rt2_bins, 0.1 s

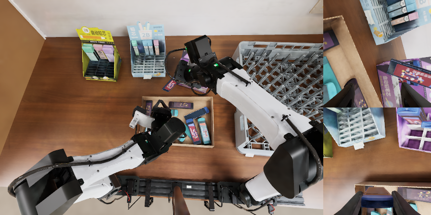R 397 2 182, 43 42 -80, -10 -85 -51, 30. L 291 83 119, 89 12 -44, 45 -32 83, 45. Camera 40 10 750, 37 9 -93, 5 -100 -7

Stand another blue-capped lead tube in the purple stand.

0 127 125 130 115 126 122 200 124 126 126 136 137 120 135
